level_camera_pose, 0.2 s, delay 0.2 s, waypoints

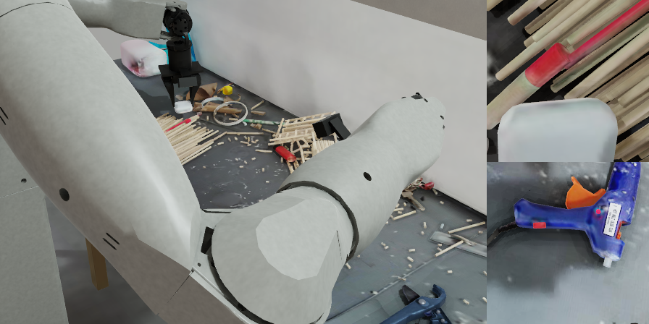R 148 544 838, -40 82 41, 71 0 71, 46. L -156 646 1451, 0 100 1, -96 0 -27, 45. Camera 703, 0 49 87, 100 0 0
R537636460460582541571500571046 L461661613500600501404500473045

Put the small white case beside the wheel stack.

R537637459460582541570499571046 L459662599500600500404499474039
